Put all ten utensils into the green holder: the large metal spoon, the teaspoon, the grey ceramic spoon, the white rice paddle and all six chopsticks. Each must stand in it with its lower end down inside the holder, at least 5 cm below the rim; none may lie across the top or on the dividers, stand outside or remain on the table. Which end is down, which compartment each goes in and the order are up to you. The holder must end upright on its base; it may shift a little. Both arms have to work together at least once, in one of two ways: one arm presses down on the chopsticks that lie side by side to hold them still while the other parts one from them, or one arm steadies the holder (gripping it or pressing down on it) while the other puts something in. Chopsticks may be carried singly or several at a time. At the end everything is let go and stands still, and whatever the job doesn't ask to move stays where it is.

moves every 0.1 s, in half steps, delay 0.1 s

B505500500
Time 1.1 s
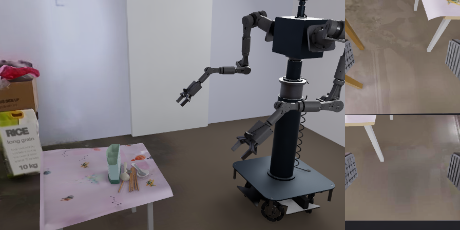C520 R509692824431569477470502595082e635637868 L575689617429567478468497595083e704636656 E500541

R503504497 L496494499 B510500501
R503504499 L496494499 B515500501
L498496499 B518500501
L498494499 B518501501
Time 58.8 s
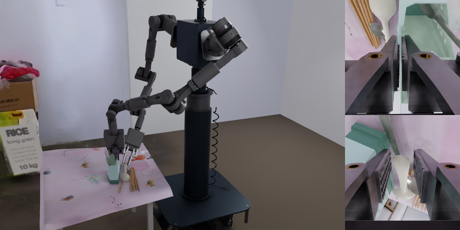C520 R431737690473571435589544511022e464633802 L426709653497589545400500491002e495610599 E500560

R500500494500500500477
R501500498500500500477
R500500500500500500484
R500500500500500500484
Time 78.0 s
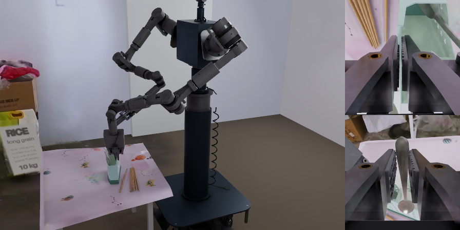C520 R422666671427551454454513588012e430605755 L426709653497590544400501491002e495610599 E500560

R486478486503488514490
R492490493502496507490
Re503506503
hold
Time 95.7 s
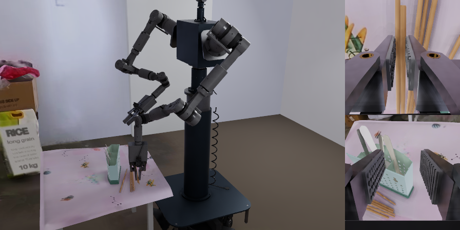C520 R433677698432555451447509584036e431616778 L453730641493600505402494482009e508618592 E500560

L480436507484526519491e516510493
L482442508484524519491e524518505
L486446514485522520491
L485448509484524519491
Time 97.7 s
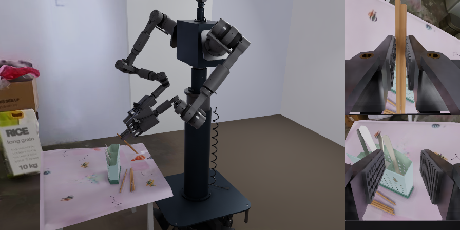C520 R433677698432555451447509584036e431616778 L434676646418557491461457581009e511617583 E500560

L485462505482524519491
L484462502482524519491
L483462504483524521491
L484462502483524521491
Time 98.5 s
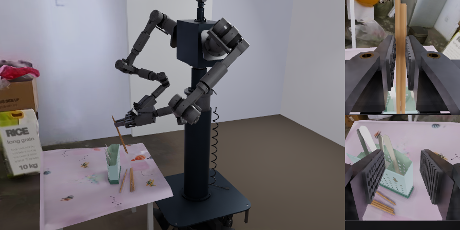C520 R433677698432555451447509584036e431616778 L427659649405529513506476597009e505606572 E500560

L480464501481524520491
L478466500481522520491
L478468500484522519491
L485474500488518514491
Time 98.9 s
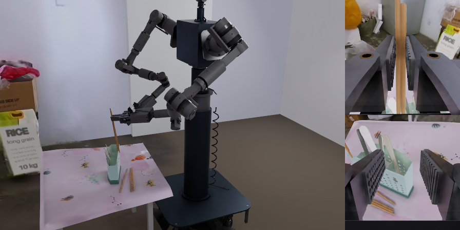C520 R433677698432555451447509584036e431616778 L423651650406517528527492596009e501599566 E500560

L488482497489512511491
L494492498494506504491
hold
hold
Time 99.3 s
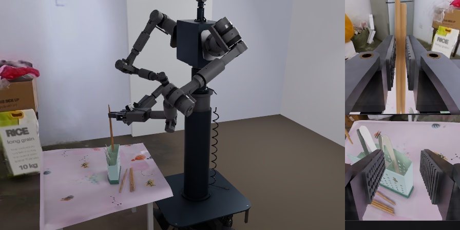C520 R433677698432555451447509584036e431616778 L421648650407513534535500594009e499594563 E500560

hold
hold
L500522500502498501491
L498544499
L502562501
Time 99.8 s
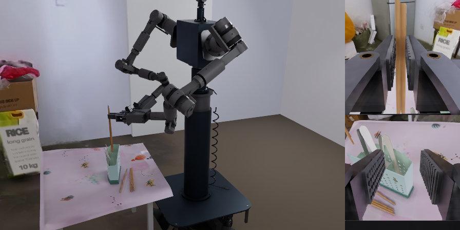C520 R433677698432555451447509584036e431616778 L420650649407512533534499594009e499596564 E500560

L502568501
L504542501
L503542503
L499562502
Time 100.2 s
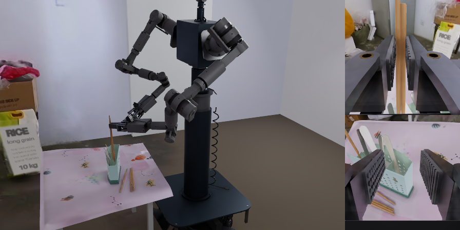C520 R433677698432555451447509584036e431616778 L420662649407513533534499594009e501602569 E500560

L502544501
L504542501501500498491
L502552501
L502544501e524528514
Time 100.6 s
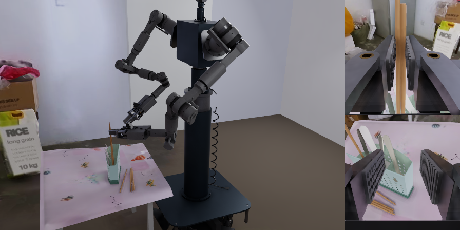C520 R433677698432555451447509584036e431616778 L420672649407513533533498594009e503607574 E500560

L494534504498502495491e517516505
L487530501497500490491
L484520502499500491491
L488516504500500494491
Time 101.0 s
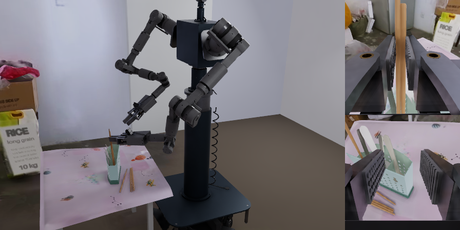C520 R433677698432555451447509584036e431616778 L419681650408518534534498594009e505610576 E500560

L491512501
L492506503498500495491e509504495
L490504503499500493491e509500489
L487502499500498494491
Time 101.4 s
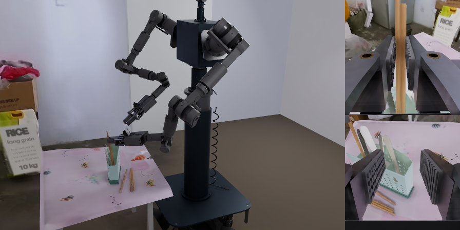C520 R433677698432555451447509584036e431616778 L417683652409522534534497594009e505610577 E500560

L488504502498500495491
L490502503500500496491
L491500501500500496491
L496500500
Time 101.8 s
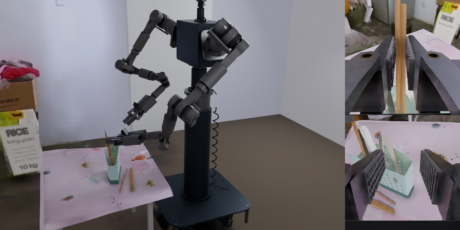C520 R433677698432555451447509584036e431616778 L415684652409526534534496594009e504609576 E500560

Le510506496
Le510508496
hold
hold
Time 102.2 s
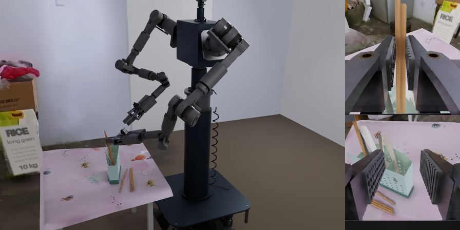C520 R433677698432555451447509584036e431616778 L415684652410527534534496594009e505609576 E500560

L500500500500500500514
L500500500500500500514
L500500500500500500512
L500500500500500500505
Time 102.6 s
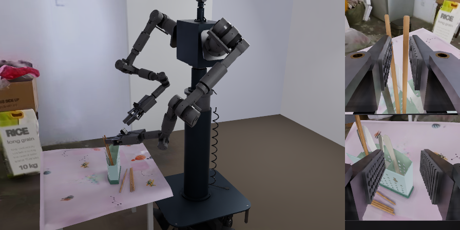C520 R433677698432555451447509584036e431616778 L415684652410527534534496594019e505609576 E500560

hold
hold
hold
L516488493
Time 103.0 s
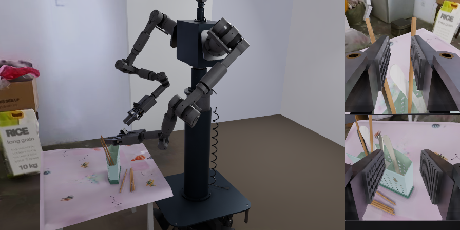C520 R433677698432555451447509584036e431616778 L415684652410527534534496594021e505609575 E500560

L533476487
L547464469500500500509
L555456455500500500509
L552456445501498498517
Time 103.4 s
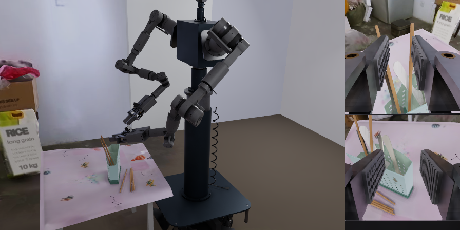C520 R433677698432555451447509584036e431616778 L422678648410527534535497594024e508606567 E500560

L550456445501498498512
L537466457500500500513
L525478469500500500507
L513488484500500500505
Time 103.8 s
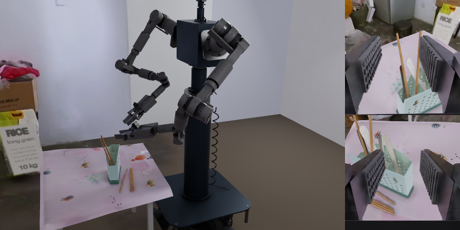C520 R433677698432555451447509584036e431616778 L432669637410527534534496594039e514600555 E500560

L502498494
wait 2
L498500499e499500502
L488502493501494498500e499502504
L473508481501488496500e497506507
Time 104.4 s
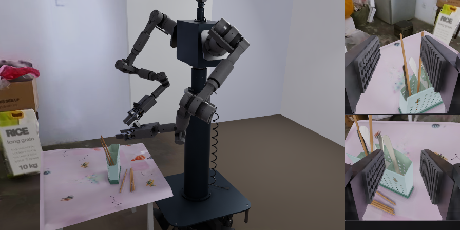C520 R433677698432555451447509584036e431616778 L432668635410527533533496594041e515600553 E500560

L461510474504484495500e496508511
L451512465505480493500e492510514
L446516457506476491500e491512518
L443520449507470492500e491514522
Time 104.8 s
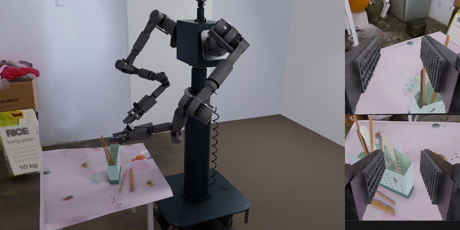C520 R433677698432555451447509584036e431616778 L423671628407531521519492598041e514601555 E500560

L441524444511466489500e489516528
L444528441512464486500e489516528
L451532435514460486500e488516530
L461540435519458484500e489518532
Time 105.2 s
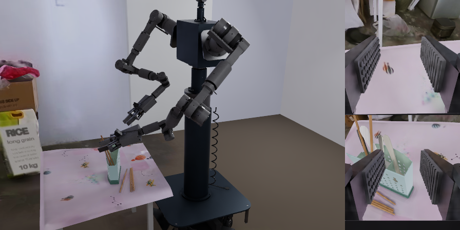C520 R433677698432555451447509584036e431616778 L411678614408539498491484598041e512604561 E500560

L471548439521458480500e489516532
L483552441523456479500e488518534
L498560452526454478500e490518537
L511566461529454477500e489518539
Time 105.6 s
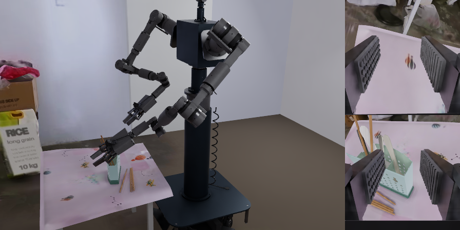C520 R433677698432555451447509584036e431616778 L407689600420555476455473585041e510608568 E500560

L526572478531456476500e491516537
L538574492532456474500e493516538
L546574508535456473500e493516538
L554572526536458474500e494514536
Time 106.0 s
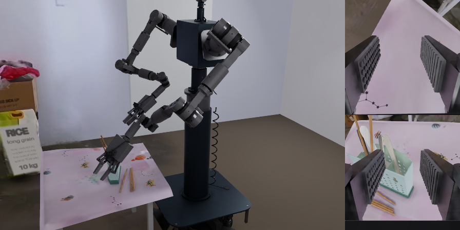C520 R433677698432555451447509584036e431616778 L415706596444576467424468556041e508612576 E500560

L562566540536460474500e496514537
L565560554536462474500e497514535
L564554567536464474500e497512535
L561546574534468475500e497510535
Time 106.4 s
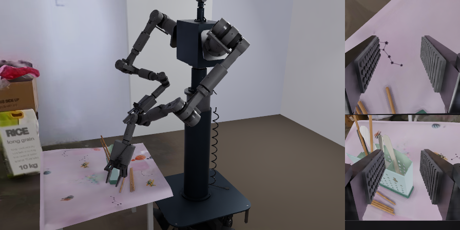C520 R433677698432555451447509584036e431616778 L429720606471593478405475521041e507615584 E500560

L556534576530470478500e496508531
L551526577530472480500e498508527
L544520572526478483500e499508523
L535512564521482485500e499506519
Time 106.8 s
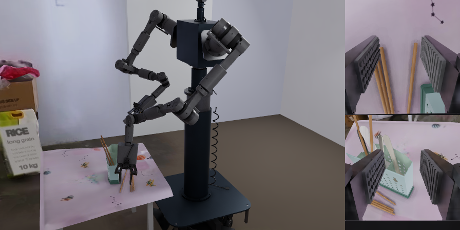C520 R433677698432555451447509584036e431616778 L441728622491600497401490495041e507617590 E500560

L529508552518484488500e500504517
L519504538514488493500e501504509
L511502522506494496500e500502506
L503500508e499500504
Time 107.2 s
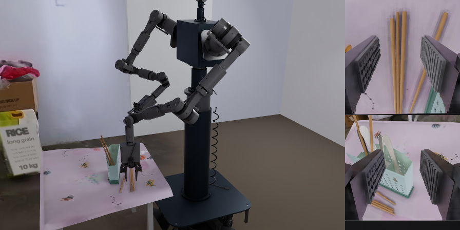C520 R433677698432555451447509584036e431616778 L447729632498600508401499484041e507617593 E500560

hold
hold
hold
hold
L494516498500502500472
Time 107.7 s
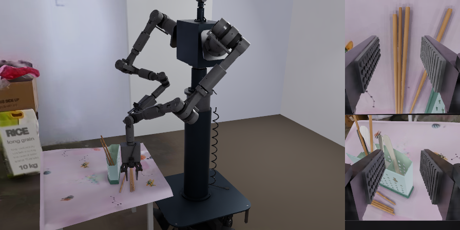C520 R433677698432555451447509584036e431616778 L447729633498600509401500484041e506618594 E500560

L491530496500502500472
L494526500500502500480
L496516500
L498514499500502500496
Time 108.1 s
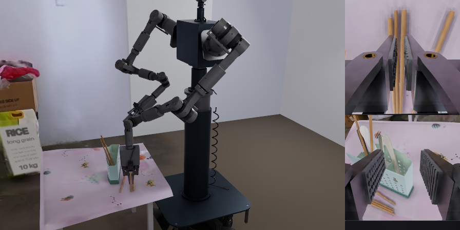C520 R433677698432555451447509584036e431616778 L446734632499600509401500485008e505618598 E500560

L498516499500502500495
L497512501e487492510
L499510502500500500506e486492507
L498510495498502499506
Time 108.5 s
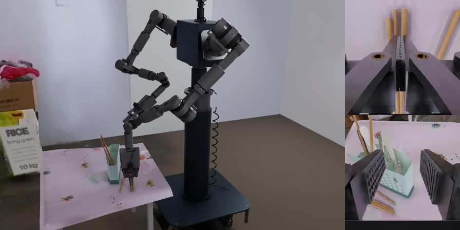C520 R433677698432555451447509584036e431616778 L446737633499600510401500485000e504617601 E500560

L499510497500502500506
L497510501500500500506
L499506502500500500506
L499502502500500500506
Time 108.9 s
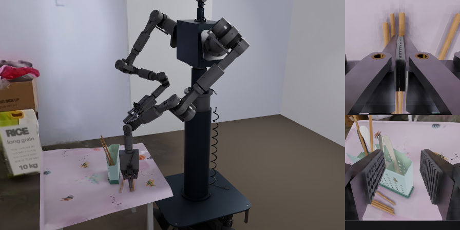C520 R433677698432555451447509584036e431616778 L445739633499600509401501486000e503617603 E500560

L500500500500500500506
L500500500500500500506
L501500498500500500506
L500500500500500500506
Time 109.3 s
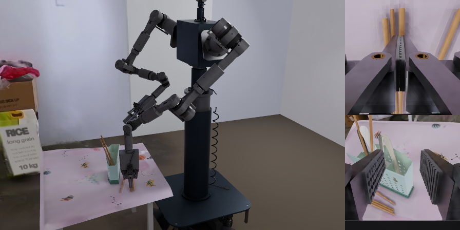C520 R433677698432555451447509584036e431616778 L445739633499600509401500486000e503617604 E500560

L500500500500500500506
L497500501500500500506
L496502499500500500506
L498502499500500500506
L500504500500500500506
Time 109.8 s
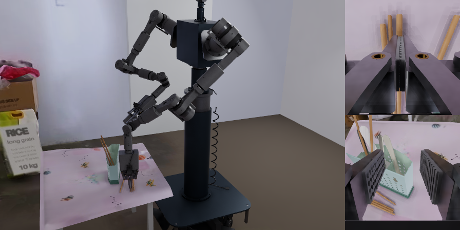C520 R433677698432555451447509584036e431616778 L445740632499600509401500486000e503617604 E500560

L499504502500500500506
L499502502500500500506
L500502500500500500506
L500504500500500500506e493492497
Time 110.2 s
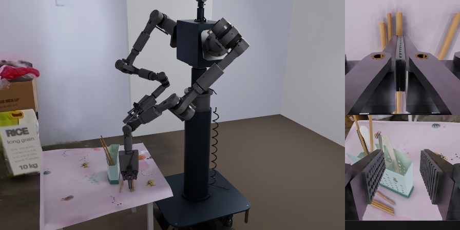C520 R433677698432555451447509584036e431616778 L445740632499600509401500486000e502617606 E500560

L500504500500500500506e490492498
L500500500500500500506
L500500500500500500506
L500500496500500500506
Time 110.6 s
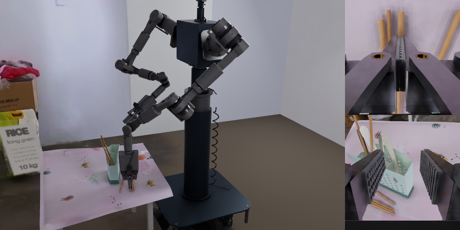C520 R433677698432555451447509584036e431616778 L445741633499600510401500486000e501616606 E500560

L500500500500500500506
L490500498500500500506
L479498498500500500506
L475498498500500500506
